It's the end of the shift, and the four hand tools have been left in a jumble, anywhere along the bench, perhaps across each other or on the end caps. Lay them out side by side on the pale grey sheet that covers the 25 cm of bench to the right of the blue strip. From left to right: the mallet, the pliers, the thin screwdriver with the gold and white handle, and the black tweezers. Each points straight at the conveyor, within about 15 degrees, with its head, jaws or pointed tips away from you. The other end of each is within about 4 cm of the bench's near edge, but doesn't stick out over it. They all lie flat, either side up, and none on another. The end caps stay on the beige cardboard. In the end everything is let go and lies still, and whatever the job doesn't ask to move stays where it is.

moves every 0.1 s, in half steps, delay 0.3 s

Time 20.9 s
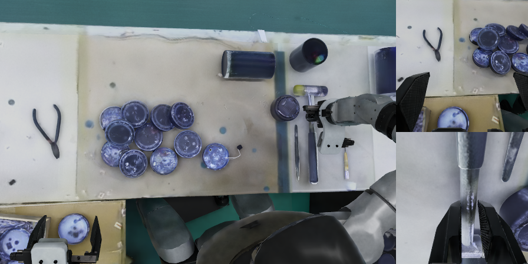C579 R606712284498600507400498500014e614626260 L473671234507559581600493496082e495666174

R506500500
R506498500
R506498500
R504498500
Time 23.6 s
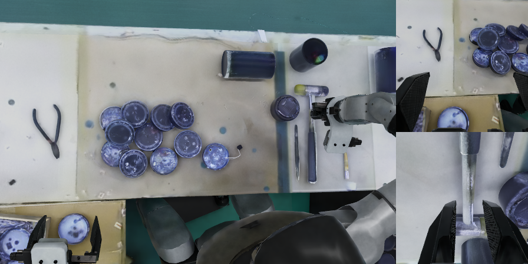C579 R607703282500600507400499504024e619624255 L473671234507559581600493496082e495666174

R456502413476496502500
R464506435484498503500
R475506452487500501500
R486502475493500502500
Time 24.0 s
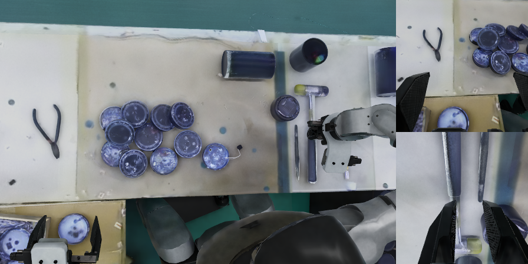C579 R601701268500600493400500502024e622623250 L473671234507559581600493496082e495666174

R492500486
R495500492
R496500494
R496500494
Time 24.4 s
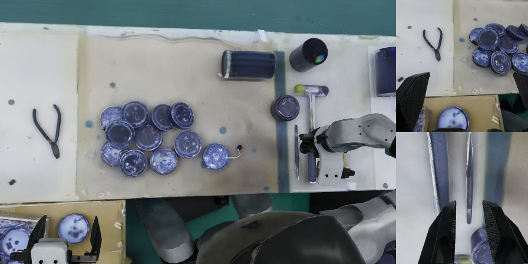C579 R598702263500599488400500502024e622624250 L473671234507559581600493496082e495666174

R496500494
R497500497
hold
hold
hold
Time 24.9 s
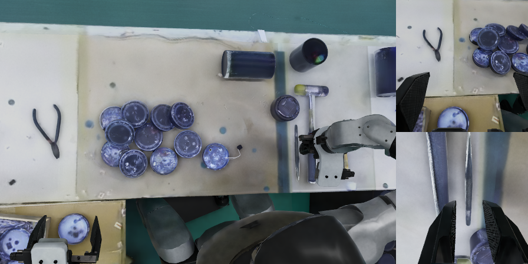C579 R598702262499599488400500502024e622624250 L473671234507559581600493496082e495666174

R498510499
R498520499
R500540500
R503554503
R504554506
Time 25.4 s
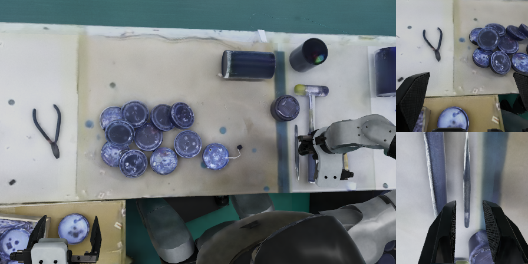C579 R597703261499599487400499502024e621624252 L473671234507559581600493496082e495666174

R505546508505502498500
R505530508507502498500
R505518508
R504508506
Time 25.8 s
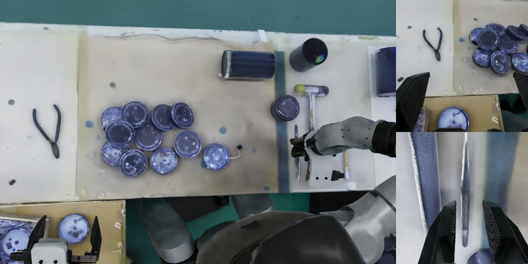C579 R597712261499599486400499501024e616625258 L473671234507559581600493496082e495666174

R505504504e506508496
R506504502e506506496
R503504503
R506504502
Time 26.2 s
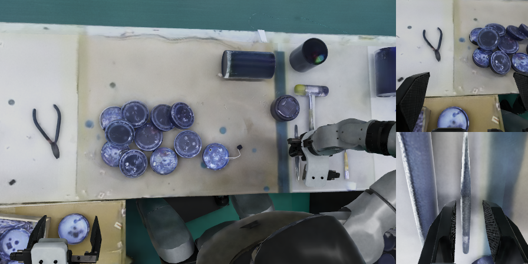C579 R597714261499599487400500502024e615626260 L473671234507559581600493496082e495666174

R506504502
R506504502
R504504501
R504504501
R506504502
R506504502
R504504501
R504504501
R506504502501500498475
R506504502501500498475
R504502500500500500487
